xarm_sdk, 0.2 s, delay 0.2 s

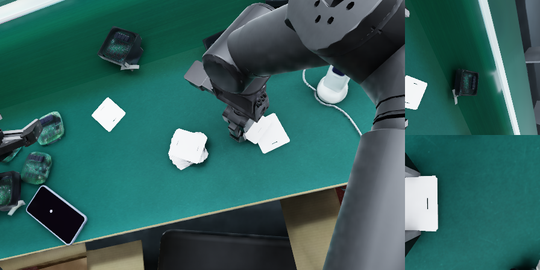R 390 -120 6, 0 0 -100, 84 -54 0, 64. L 357 339 186, 79 -19 -59, -23 -97 0, 107. Camera 156 -200 730, 27 25 -93, 7 -97 -24
right.set_servo_cartesian([389.6, -119.7, 6.0, 179.9, -0.1, 57.0])
right.set_gripper_position(513)
left.set_servo_cartesian([356.8, 339.1, 186.2, 180.0, -54.1, -13.5])
left.set_gripper_position(850)

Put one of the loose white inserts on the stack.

right.set_servo_cartesian([388.2, -119.8, 37.5, 180.0, 0.0, 57.0])
right.set_gripper_position(457)
